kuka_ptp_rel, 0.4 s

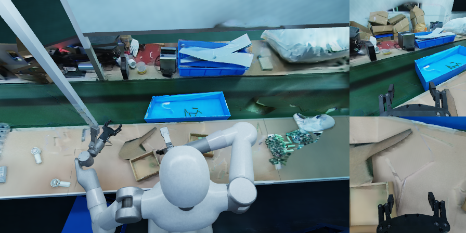R joints 81 15 -104 -116 134 -5 -75, 334 80 116, 47 22 -86, 31 -95 -7, 70. L joints 9 36 -22 -91 -34 12 -48, 482 369 194, 86 -49 -12, -49 -87 6, 70. Camera -104 49 1332, 48 -3 -88, -6 -100 0

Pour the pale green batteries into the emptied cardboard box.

R: PTP_REL {A1 3.07, A2 6.58, A3 -2.20, A4 -5.64, A5 0.10, A6 -2.82, A7 3.23}
R: GRIP(70.0)
